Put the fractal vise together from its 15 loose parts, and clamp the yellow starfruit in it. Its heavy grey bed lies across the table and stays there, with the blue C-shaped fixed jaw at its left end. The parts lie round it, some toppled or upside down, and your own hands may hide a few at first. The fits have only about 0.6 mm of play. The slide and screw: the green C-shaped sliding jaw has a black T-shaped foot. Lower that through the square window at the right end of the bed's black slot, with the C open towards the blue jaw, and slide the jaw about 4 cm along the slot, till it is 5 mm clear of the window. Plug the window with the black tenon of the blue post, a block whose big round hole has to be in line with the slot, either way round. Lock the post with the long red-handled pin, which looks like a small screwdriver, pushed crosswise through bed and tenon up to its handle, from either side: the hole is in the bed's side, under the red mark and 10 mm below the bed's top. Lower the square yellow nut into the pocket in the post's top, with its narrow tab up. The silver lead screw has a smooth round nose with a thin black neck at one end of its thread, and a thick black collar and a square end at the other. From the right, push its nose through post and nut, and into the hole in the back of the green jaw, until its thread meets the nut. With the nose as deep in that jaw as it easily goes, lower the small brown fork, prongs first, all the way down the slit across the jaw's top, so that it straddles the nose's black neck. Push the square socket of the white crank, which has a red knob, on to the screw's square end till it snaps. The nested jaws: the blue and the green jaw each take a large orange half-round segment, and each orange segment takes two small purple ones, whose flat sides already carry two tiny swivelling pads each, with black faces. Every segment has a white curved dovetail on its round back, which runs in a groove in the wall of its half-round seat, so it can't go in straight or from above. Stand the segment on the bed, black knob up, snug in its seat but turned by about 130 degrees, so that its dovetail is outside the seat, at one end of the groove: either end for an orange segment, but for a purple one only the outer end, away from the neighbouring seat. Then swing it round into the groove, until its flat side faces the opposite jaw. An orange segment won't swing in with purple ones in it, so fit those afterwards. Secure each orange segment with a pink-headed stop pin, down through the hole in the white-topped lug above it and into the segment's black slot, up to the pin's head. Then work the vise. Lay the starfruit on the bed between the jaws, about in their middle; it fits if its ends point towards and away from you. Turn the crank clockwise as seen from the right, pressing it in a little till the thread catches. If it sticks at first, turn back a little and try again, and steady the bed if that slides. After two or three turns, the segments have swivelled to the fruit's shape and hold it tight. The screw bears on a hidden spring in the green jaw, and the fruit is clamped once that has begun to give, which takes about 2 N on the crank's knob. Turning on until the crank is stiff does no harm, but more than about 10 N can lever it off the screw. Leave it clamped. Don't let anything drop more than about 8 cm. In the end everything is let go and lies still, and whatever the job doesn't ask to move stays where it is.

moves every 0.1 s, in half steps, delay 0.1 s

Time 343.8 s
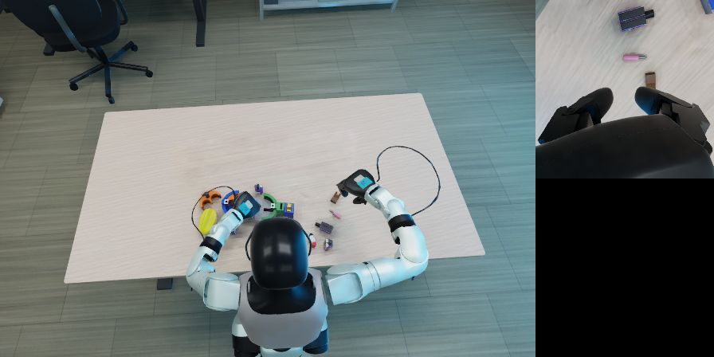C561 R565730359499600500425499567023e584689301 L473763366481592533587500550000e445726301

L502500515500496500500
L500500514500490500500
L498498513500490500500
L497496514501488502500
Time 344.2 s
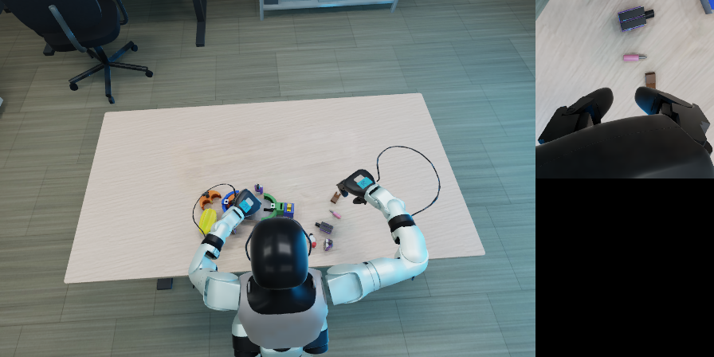C561 R565730359499600500425499567023e584689301 L474763368481593532586500552000e446726303

L494496518501484502500
L492494521502480503500
L490492525504478502500
L500500500500500500500
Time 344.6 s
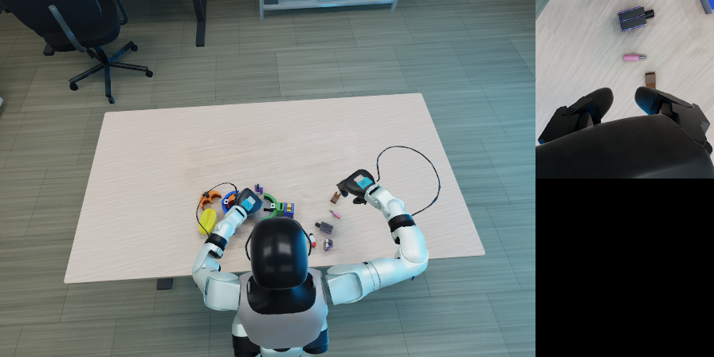C561 R565730359499600500425499567023e584689301 L475764369480594529582500557000e448727303

L500500500500500500500
L497498502
L506498501
hold
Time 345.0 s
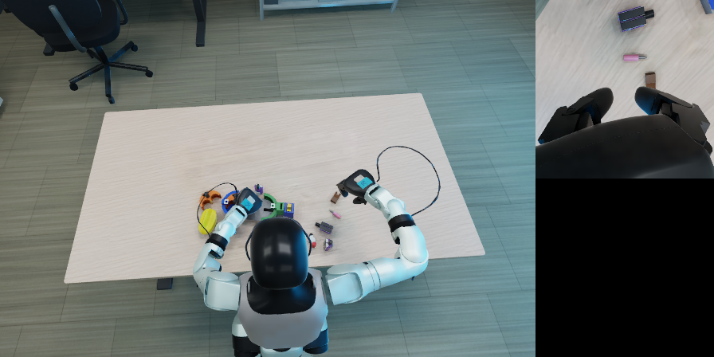C561 R565730359499600500425499567023e584689301 L475765369479594529581500558000e449727304

L499494506
L495490508504500502500
L492486510505500504500
L490486511506500506500
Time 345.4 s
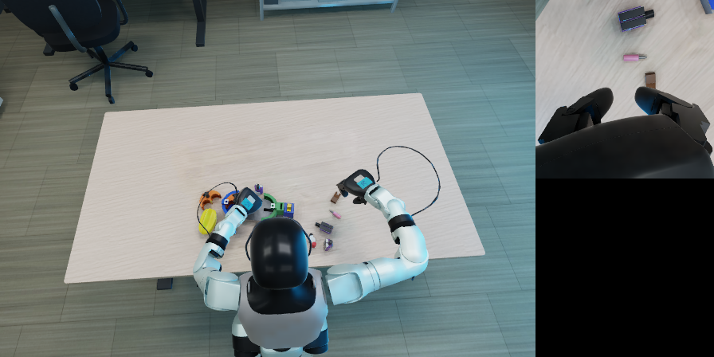C561 R565730359499600500425499567023e584689301 L475764369479593529581500559000e449727304

L492488514505496504500
L493490516504490502500
L494494518502486503500
L496496517502484503500
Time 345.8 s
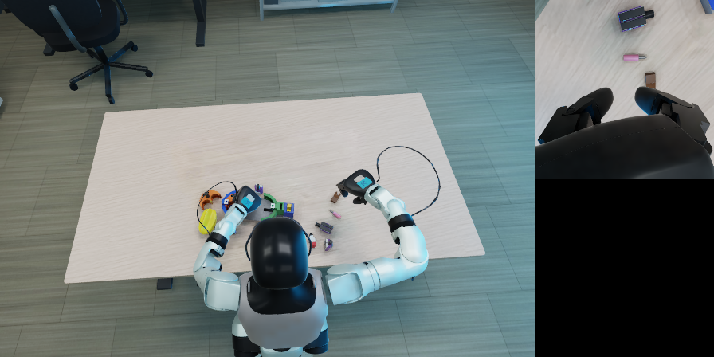C561 R565730359499600500425499567023e584689301 L474763371478593529579499561000e449727304

L494496518502486503500
L493494516502486503500
L492494517502484503500
L493496516501484502500
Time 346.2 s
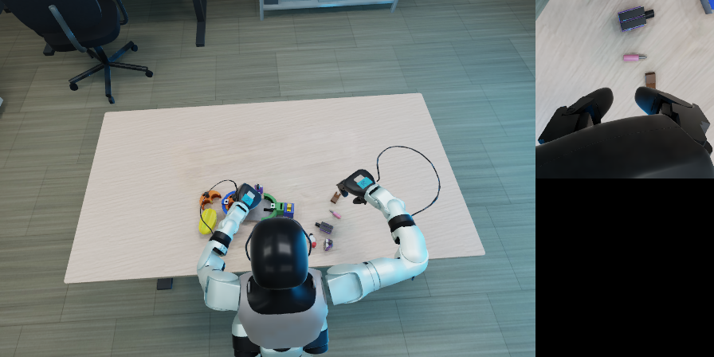C561 R565730359499600500425499567023e584689301 L474763373475593528574500568000e452727306

L493496516501484502500
L490494518502484503500
L500500500500500500500
L500500500500500500500
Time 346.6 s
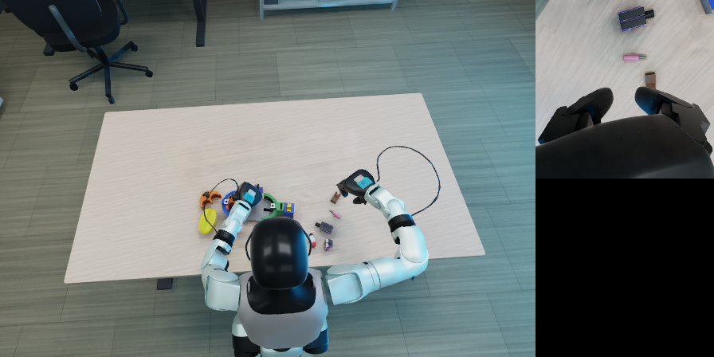C561 R565730359499600500425499567023e584689301 L474764374475594524569500573000e454728307

hold
L506498501
L504498502
L500494504502502503500
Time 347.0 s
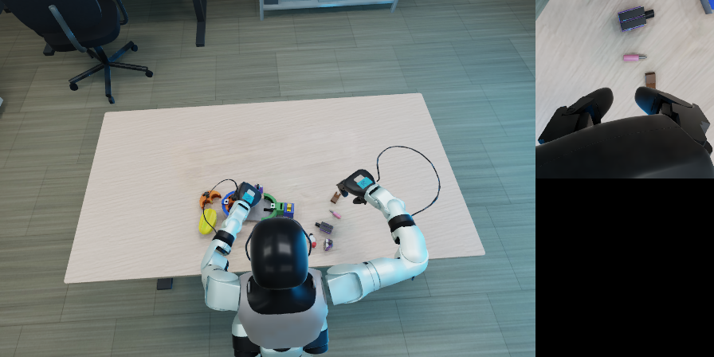C561 R565730359499600500425499567023e584689301 L474764374474593524568500573000e454728306

L496490505503504505500
L494488506504504507500
L494490509503500505500
L497494511502494503500
L496496512501490502500
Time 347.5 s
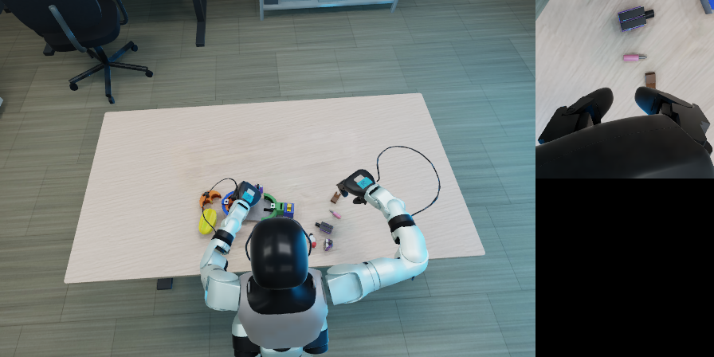C561 R565730359499600500425499567023e584689301 L473763375473593526569500573000e453727307

L493498511501488502500
L492496510501488502500
L490496511502488503500
L487494510502488503500
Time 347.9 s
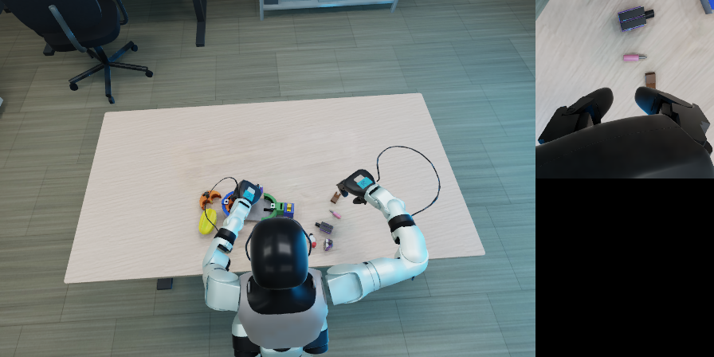C561 R565730359499600500425499567023e584689301 L473763376473593523565500576000e455727308

L486494511503486505500
L487494510502486503500
L489498509502488503500
L489496509502488503500
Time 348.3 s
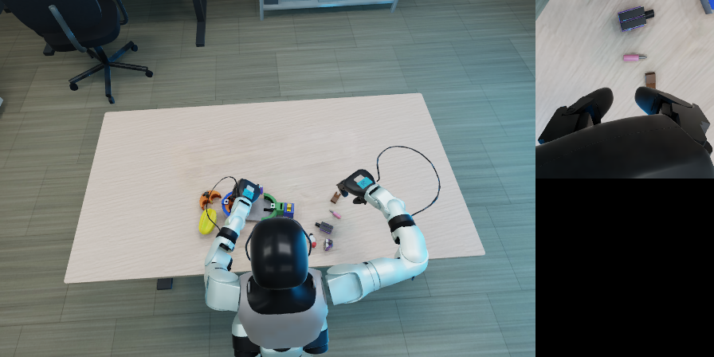C561 R565730359499600500425499567023e584689301 L472763377470593522559500581000e457727309

L489498509502488503500
L490498511501488502500
L490498514501488502500
L488496512501488502500
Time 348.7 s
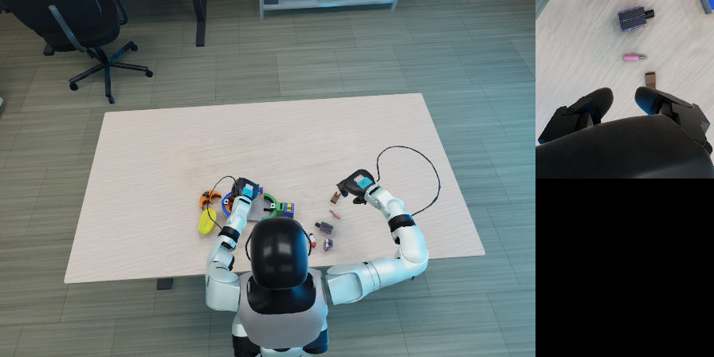C561 R565730359499600500425499567023e584689301 L471763379469593520553500585000e458727310

L489496509502488503500
L486494508503488505500
L489494509502490503500
L489494509502494503500
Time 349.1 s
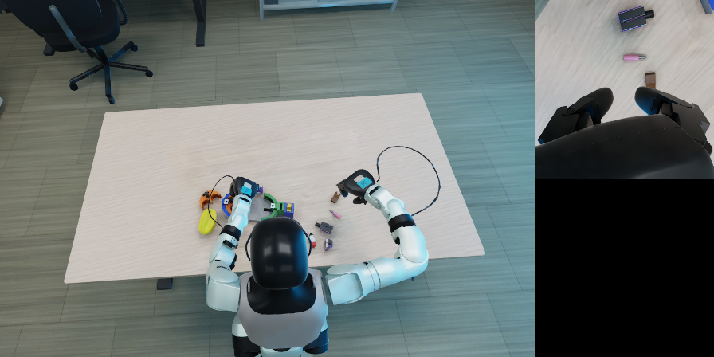C561 R565730359499600500425499567023e584689301 L469763379468593517547500588000e460727311

L488494507
L490492506
L494492506
L499492506
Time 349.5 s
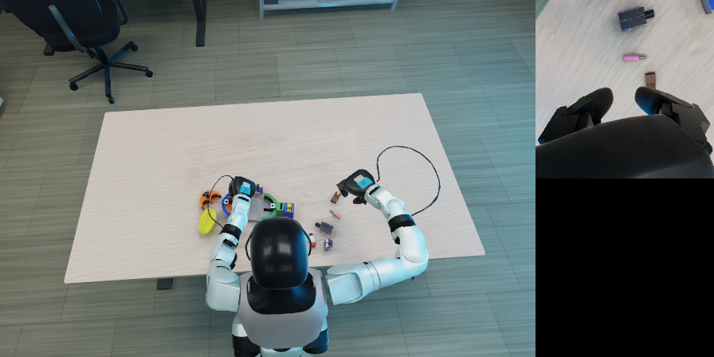C561 R565730359499600500425499567023e584689301 L468763380467593516545501589000e460726311

L499492506
L499492506
L499492506
L499494506
L498494504
L498494504
L498494504
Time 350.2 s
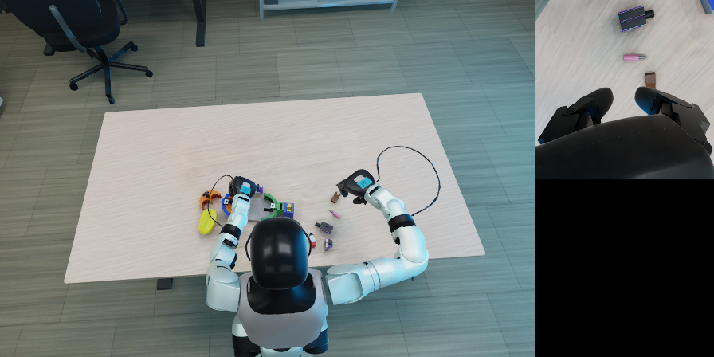C561 R565730359499600500425499567023e584689301 L468763380466593516545501589000e460726311

R495496496500494500500 L502496503
R490494492498490501500 L506496501
R476490480496480500517 L510486501
R463486471494472501517 L514474500500500500500
R452486464493464504515 L514452500
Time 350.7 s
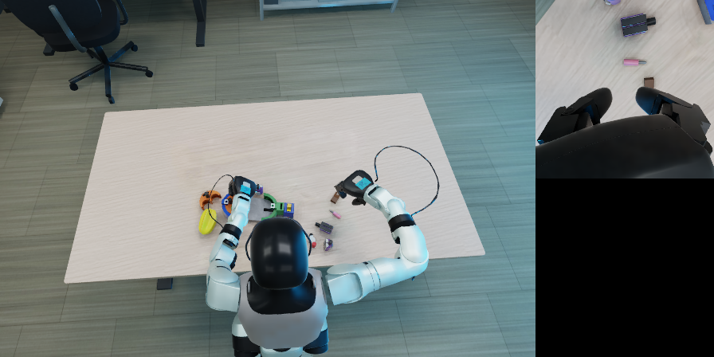C561 R562730357499600498421501561027e584688301 L468762380465592515544502590000e460726311

R449484463491462505510 L510434501
R452488464491464505508 L501422494500500496500
R453490466491466505506 L499428484494500490500
R461496470493472504505 L502444480493500488500
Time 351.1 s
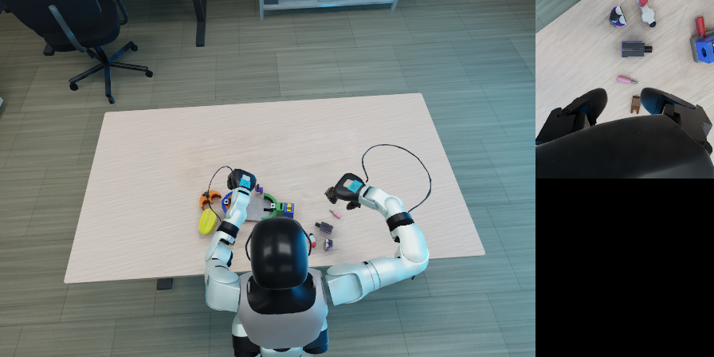C561 R555727352498600494410501543034e584688301 L467749381464592519544499590000e456725312

R463500471493474504505 L494446475491496485500
R466506472493474504505 L488442470490494480500
R464506473493474504505 L480440468489494479500
R461520470493470504500 L476446461488492472500
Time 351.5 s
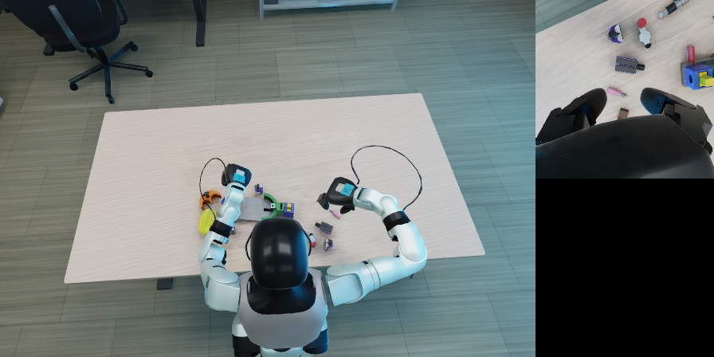C561 R549727348498600490404500529035e584689303 L465737378470594516541497591000e452723311

R457532465490468504500 L469452453487490468500
R469530472494474501500 L477472463490492476500
R474540476496478500500 L478488464490494476500
R472556477496478500500 L475496464487492475500
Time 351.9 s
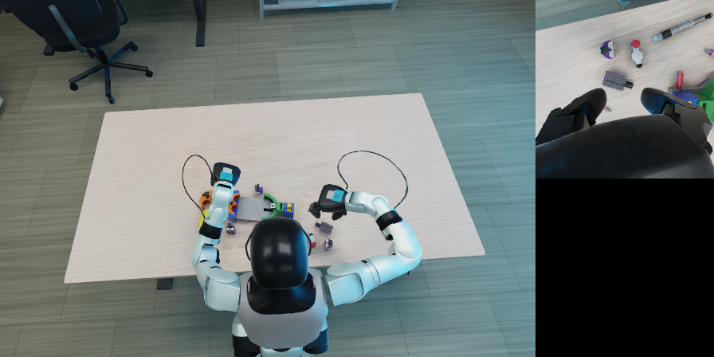C561 R543731343497599486401499514036e582693305 L460728373483598512536495593000e447721310

R470566474494476501500 L470496462489490474500
R480574479496482500500 L470498462489490474500
R485580483496484500500 L469504461488490472500
R486582485496486500500 L469504461488492472500
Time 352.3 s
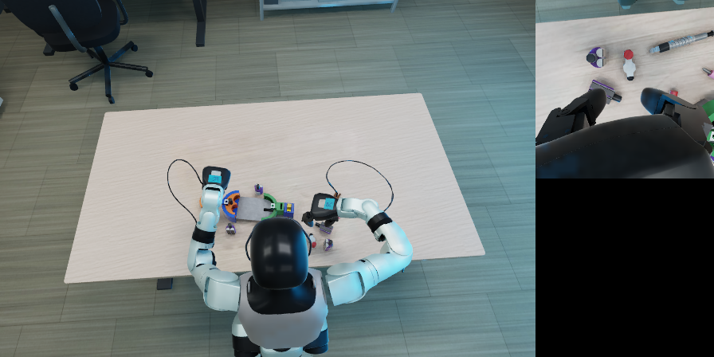C561 R538742340497599484400497502036e579700307 L455726367495600508529494595000e444722307

R492582486496488498500 L469508461489492471500
R498586489498492497500 L467510457488490470500
R498582489498492497500 L466512460489490471500
R501568490498494497500 L463512455488488470500
